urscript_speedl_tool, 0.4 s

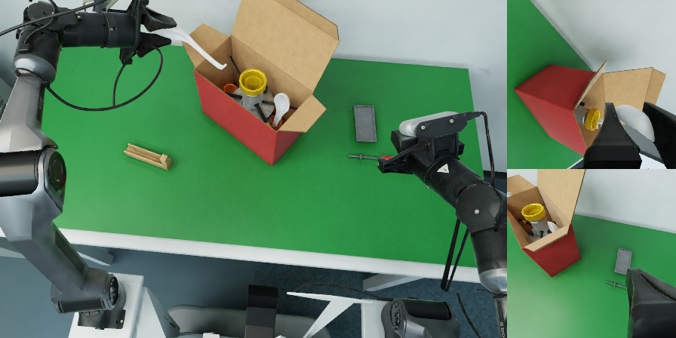R 265 610 309, -21 58 79, 97 0 26, 0. L -168 588 533, 74 50 45, 42 -87 26, 34. Camera 861, 0 93 38, 100 0 0

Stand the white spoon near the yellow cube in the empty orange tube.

speedl(in_tool([0.000, 0.000, 0.000, 0.00, 0.00, 0.00]), a=5) # right
rq_move(255) # right
speedl(in_tool([-0.031, 0.060, 0.013, 0.11, -0.01, 0.69]), a=5) # left
rq_move(255) # left
